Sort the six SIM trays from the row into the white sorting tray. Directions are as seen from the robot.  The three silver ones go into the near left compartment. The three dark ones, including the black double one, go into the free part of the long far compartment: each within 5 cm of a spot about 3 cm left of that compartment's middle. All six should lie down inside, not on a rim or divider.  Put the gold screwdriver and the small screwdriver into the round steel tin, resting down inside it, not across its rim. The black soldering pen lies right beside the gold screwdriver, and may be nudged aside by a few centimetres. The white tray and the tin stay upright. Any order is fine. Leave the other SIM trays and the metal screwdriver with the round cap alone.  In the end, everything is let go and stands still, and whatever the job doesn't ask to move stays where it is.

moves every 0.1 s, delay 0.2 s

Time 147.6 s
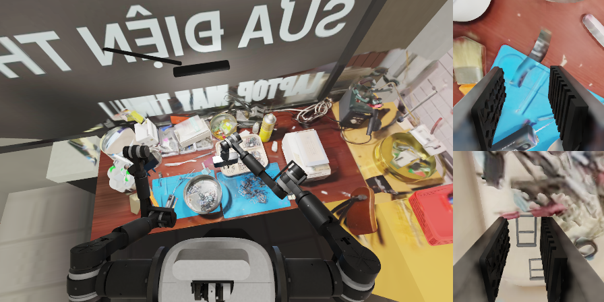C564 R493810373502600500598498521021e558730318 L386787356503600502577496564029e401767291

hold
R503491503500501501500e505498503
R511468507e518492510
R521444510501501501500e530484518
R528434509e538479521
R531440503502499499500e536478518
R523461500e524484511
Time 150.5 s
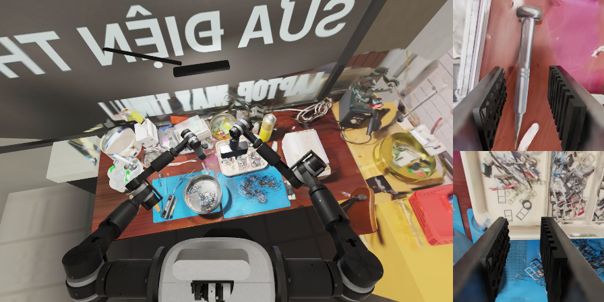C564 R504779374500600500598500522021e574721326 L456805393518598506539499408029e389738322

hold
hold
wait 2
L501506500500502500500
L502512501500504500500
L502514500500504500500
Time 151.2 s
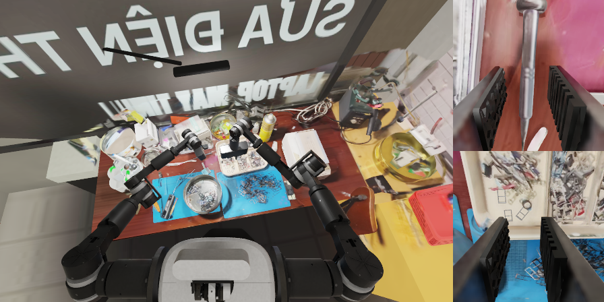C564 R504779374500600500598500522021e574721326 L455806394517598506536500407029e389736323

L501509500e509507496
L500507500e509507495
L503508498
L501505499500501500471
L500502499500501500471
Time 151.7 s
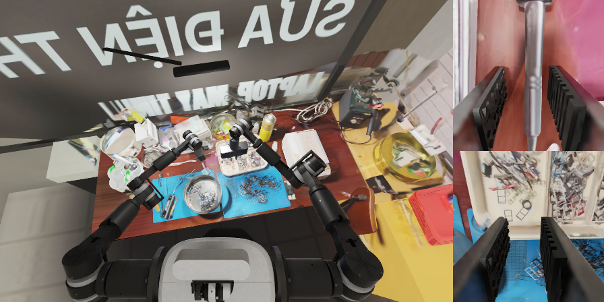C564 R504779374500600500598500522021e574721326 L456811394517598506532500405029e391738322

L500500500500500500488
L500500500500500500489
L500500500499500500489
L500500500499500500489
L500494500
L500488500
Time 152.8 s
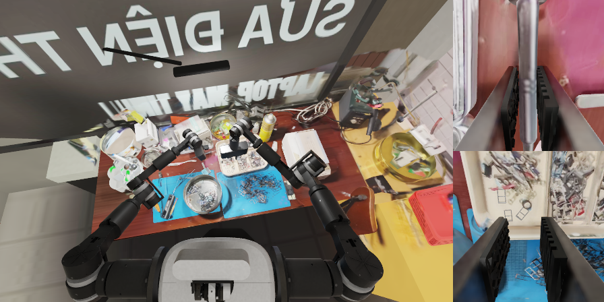C564 R504779374500600500598500522021e574721326 L456806393517598505531499405012e391737322

L500489501e502500500
L500495501e503502499
hold
hold
hold
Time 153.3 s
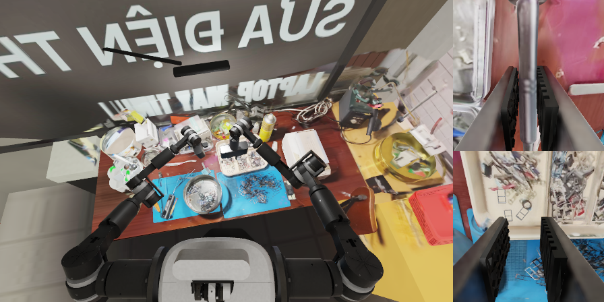C564 R504779374500600500598500522021e574721326 L455800394517598505532500405012e391736323

hold
L502499497e500502499
L507497488500500501490e501506497
L513494475499500502490e503510494
L518490463498500502490e504514491
L521486455498500501490e506517489
L520483449498500501490e506520486
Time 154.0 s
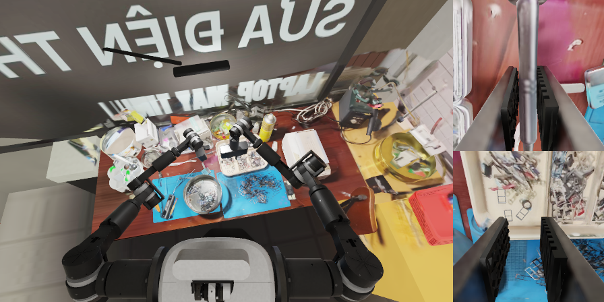C564 R504779374500600500598500522021e574721326 L460797384515599504533499406012e392740320

L517480445499499502490e507521485
L513477442499498502490e508522483
L508476442500498501490e507522482
L504476446501497500490e506521482
L499477451501497499490e506519482
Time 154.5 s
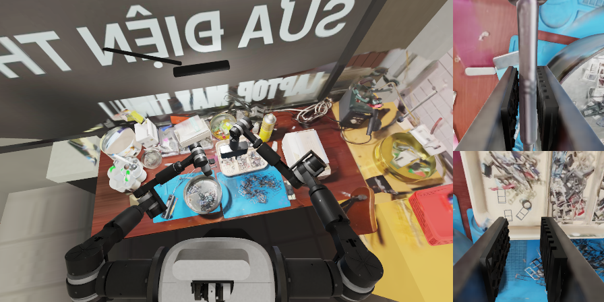C564 R504779374500600500598500522021e574721326 L466786355510599502537499407012e395750313

L495479458501497499490e505517484
L494483465501497498490e504514486
L495487474501497498490e503510489
L497493485e502506494
L500498495e501502498
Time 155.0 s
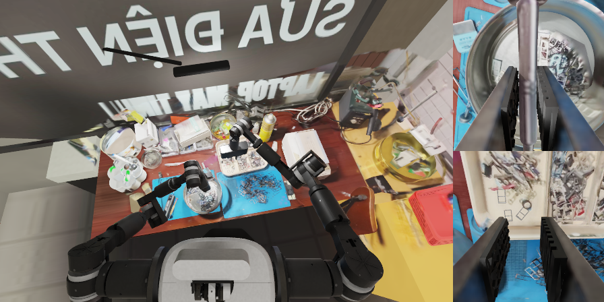C564 R504779374500600500598500522021e574721326 L464776335511599505544500410012e397758305

hold
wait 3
L503521496499499500490e495509491
L507567486499497501490e482527470
L506601472499497502490e473538454
L500587469e476531458
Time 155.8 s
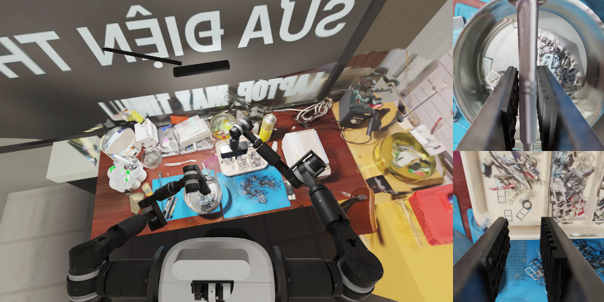C564 R504779374500600500598500522021e574721326 L466786332512599506546500411012e396763300

L497541481e488514479
L497510493
hold
hold
hold
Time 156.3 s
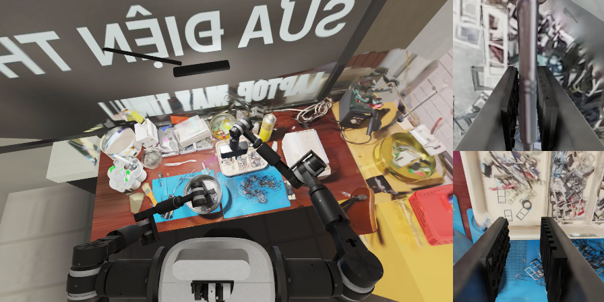C564 R504779374500600500598500522021e574721326 L466809324510599504547499412012e389772288

L500500500500501500514
L500499501500501500513
L500499501500500500506e509506489
Le509507489
L503500497
hold
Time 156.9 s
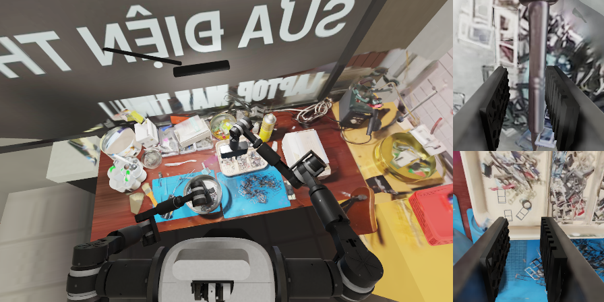C564 R504779374500600500598500522021e574721326 L466809324510599505546500411024e390773287

hold
hold
hold
hold
hold
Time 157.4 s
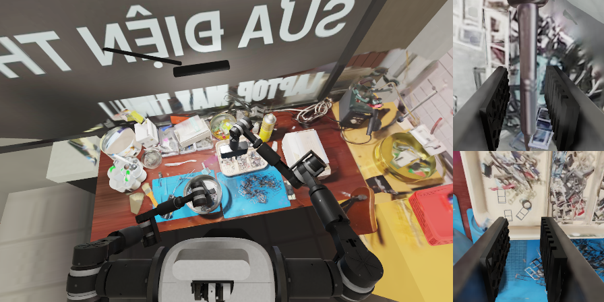C564 R504779374500600500598500522021e574721326 L466809324510599505546500411024e392773286

hold
L498498502500499501500e502500499
L492491505500496502500e508501498
L485482508499492504500e516501497
L478474509498489506500e524500496
L474469506496487507500e529500495
L469468499494485507500e532499493
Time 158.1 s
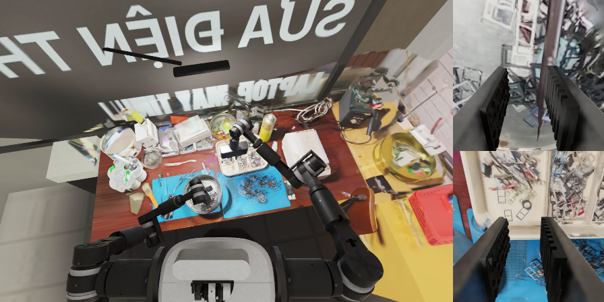C564 R504779374500600500598500522021e574721326 L459802327501600504555502417024e398773285

L467469491492485507500e533498492
L469471484490485506500e533497492
L472473479489486505500e531496492
L479478478489488504500e527495493
L485483480490491503500e521496495
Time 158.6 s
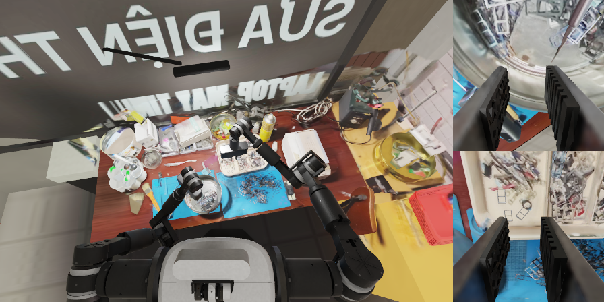C564 R504779374500600500598500522021e574721326 L440785322488598486576500435024e412772282

L492490487494495501500e512497497
L498497496e504499498
hold
hold
hold
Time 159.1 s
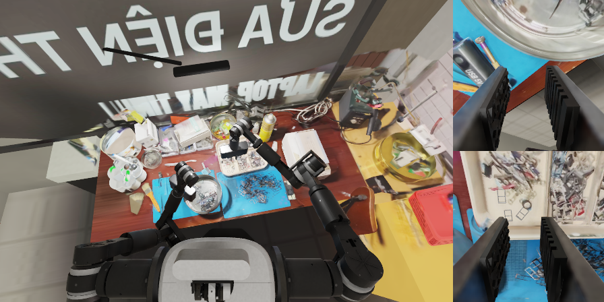C564 R504779374500600500598500522021e574721326 L436781316487596476581497442024e419772278

hold
L490511499499494501500e497505492
L464535493495481503500e491514475
L442552483491473506500e487519462
L448544479491478507500e490515467
L476520487495490504500e496507484
L496505496
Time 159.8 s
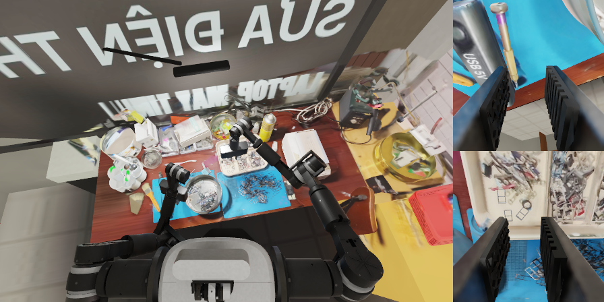C564 R504779374500600500598500522021e574721326 L417797311489593464595499469024e416776270

hold
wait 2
L502505497501501497500
L504510494501501495500
L503510493500501495500
L502511495501501495500e488506491
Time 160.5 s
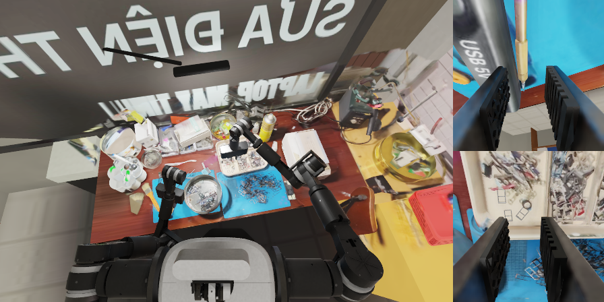C564 R504779374500600500598500522021e574721326 L417800309492593464595497470024e414778265

L502513496501501494500e484507491
L499510496500501496500
L494504499
L489501503
L486501505e480502506
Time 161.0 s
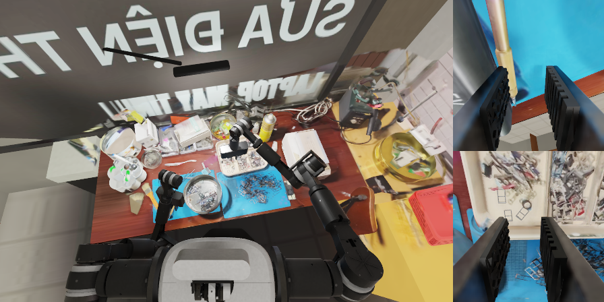C564 R504779374500600500598500522021e574721326 L418805307499593464594489469024e410780262

L490501503e481502505
L494506502
L499512501
L500512499
L499508499e488503498
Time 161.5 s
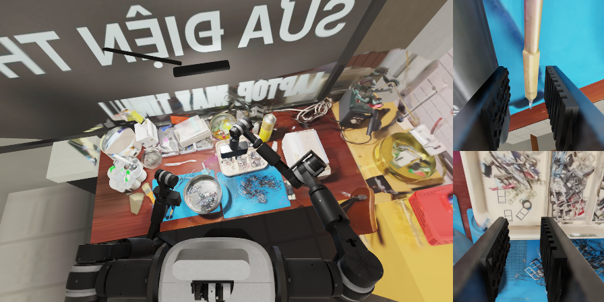C564 R504779374500600500598500522021e574721326 L414807309500594465594489469024e404781262

L499506499e486502500
L497503500500501501476
L499501500500501501476
L499500500500501500490
L499498501500500500490
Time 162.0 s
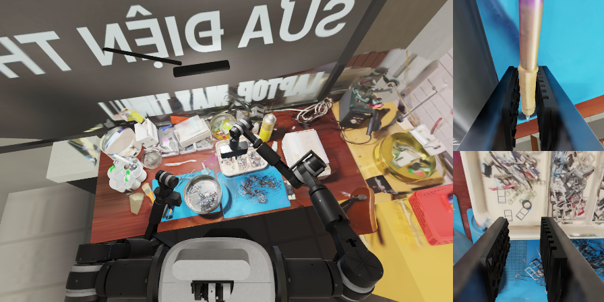C564 R504779374500600500598500522021e574721326 L414810309499594465594490469010e401782262

L500499501500500500490
L500494502
L500488503
L501486504
L502486504
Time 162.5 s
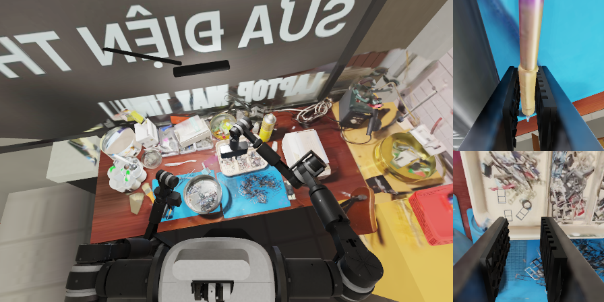C564 R504779374500600500598500522021e574721326 L413808309498593464594489468010e401782263

L502489503e496498509
L502489503e494498509
L499487504
L500486504
L501486504
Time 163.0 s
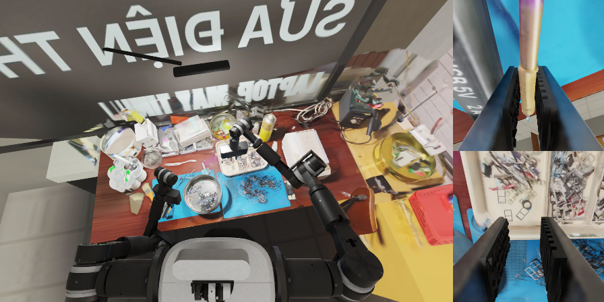C564 R504779374500600500598500522021e574721326 L414801310499593464594489468010e401780267

L501488504
L501494502
hold
hold
hold
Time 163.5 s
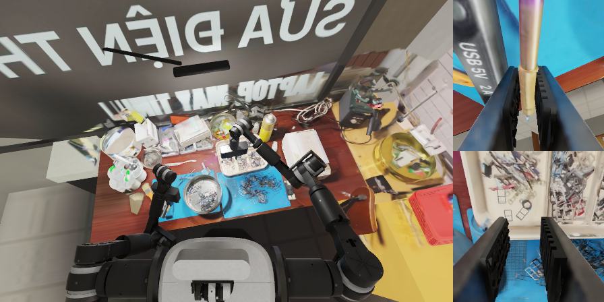C564 R504779374500600500598500522021e574721326 L414797312499593464594489468010e404778273

L512493507501503499490e505496509
L539473522504512497490e518485530
L566450535508521497490e531470551
L576436536511525499490e538459558
L567437528512524501490e536456552
L543455517509516502490e524467534
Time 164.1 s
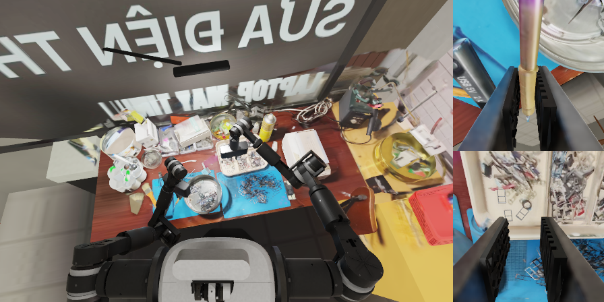C564 R504779374500600500598500522021e574721326 L437779323493596474582490444010e412770285

L518481506504506501490e511485514
L504495502
hold
hold
hold
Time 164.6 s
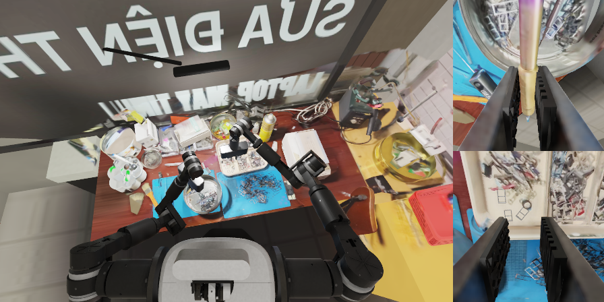C564 R504779374500600500598500522021e574721326 L448768327489598483574496433010e419761296

L502509501e498503497
L508531503500503500490e492511491
L511556504499506501490e486519483
L509574504499508502490e483523477
L504580501500509503490e482523474
L498572496500509504490e484520476
L497548495500507503490e489513484
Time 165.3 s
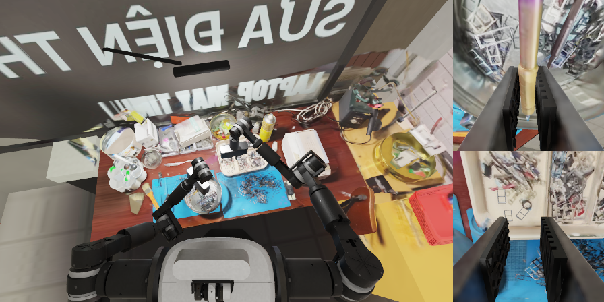C564 R504779374500600500598500522021e574721326 L454797330487598485566498425010e414767289

L497519496499503502490e495505493
L498504498
hold
hold
hold
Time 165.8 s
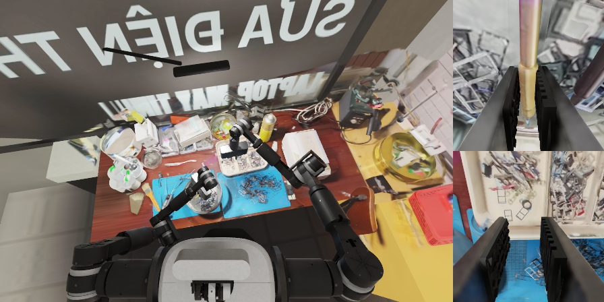C564 R504779374500600500598500522021e574721326 L453809329483598486561499421010e411772284

L500500500500500500514
L500499500500500500514
L500499500500500500507
Le494499505
Le494499505
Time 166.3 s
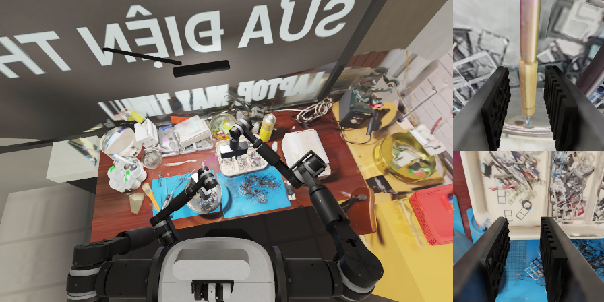C564 R504779374500600500598500522021e574721326 L453809329483597486561499421024e411772284

L498500502
L500500500
hold
L496489503500499499500e496497507
L483461509499498499500e491489521
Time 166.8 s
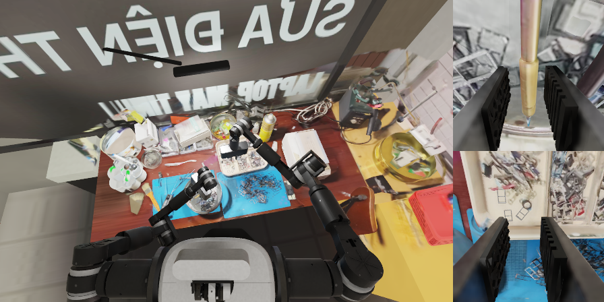C564 R504779374500600500598500522021e574721326 L452809329482597486561499421024e409770287

L469432516e487479535
L460418518e484472542
L460423515503501500500e484472539
L472448510503501500500e489479526
L489479506e495491511
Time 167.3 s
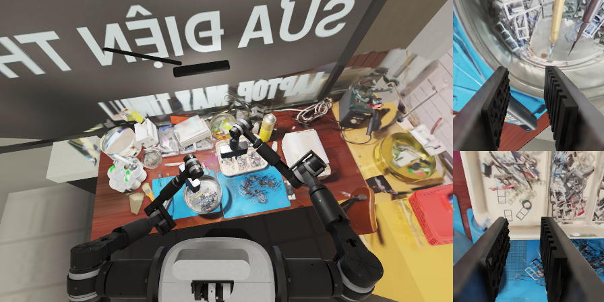C564 R504779374500600500598500522021e574721326 L437777334483597484561498421024e404763298

L498496502
hold
hold
hold
hold
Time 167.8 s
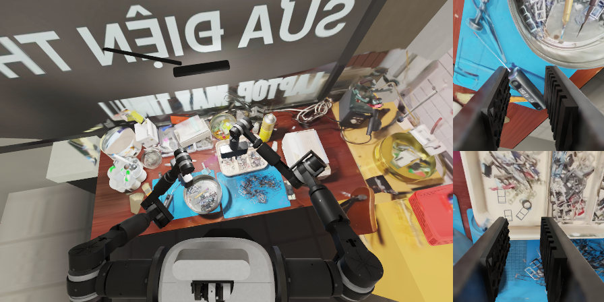C564 R504779374500600500598500522021e574721326 L434771335483598486561500421024e402759303

hold
hold
hold
hold
hold
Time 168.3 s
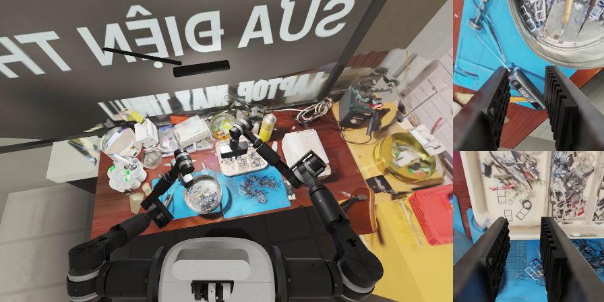C564 R504779374500600500598500522021e574721326 L434771335483598486561500421024e402759303

hold
hold
hold
hold
hold
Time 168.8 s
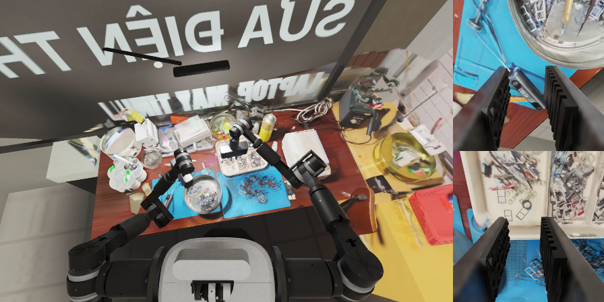C564 R504779374500600500598500522021e574721326 L434771335483598486561500421024e402759303

done
